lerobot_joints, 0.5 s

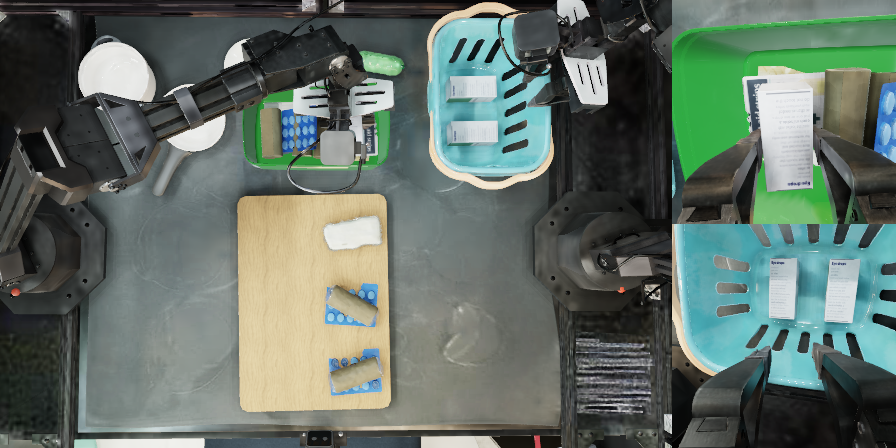R joints -72 -9 27 20 79 -80, 237 -309 158, -21 29 -93, 98 10 -19, 31. L joints 28 43 -31 -15 75 122, 211 -51 54, -21 -17 -96, -1 98 -17, 35. Camera 16 -9 868, 4 -2 -100, 0 -100 2
{"right_j1.pos": -71.5, "right_j2.pos": -8.7, "right_j3.pos": 26.8, "right_j4.pos": 20.0, "right_j5.pos": 79.3, "right_j6.pos": -80.5, "right_grip.pos": 49, "left_j1.pos": 27.8, "left_j2.pos": 43.5, "left_j3.pos": -31.2, "left_j4.pos": -15.4, "left_j5.pos": 75.5, "left_j6.pos": 122.0, "left_grip.pos": 56}

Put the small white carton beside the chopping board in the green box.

{"right_j1.pos": -71.5, "right_j2.pos": -8.7, "right_j3.pos": 26.8, "right_j4.pos": 20.0, "right_j5.pos": 79.3, "right_j6.pos": -80.5, "right_grip.pos": 51, "left_j1.pos": 27.3, "left_j2.pos": 44.3, "left_j3.pos": -30.0, "left_j4.pos": -16.0, "left_j5.pos": 73.0, "left_j6.pos": 122.7, "left_grip.pos": 50}
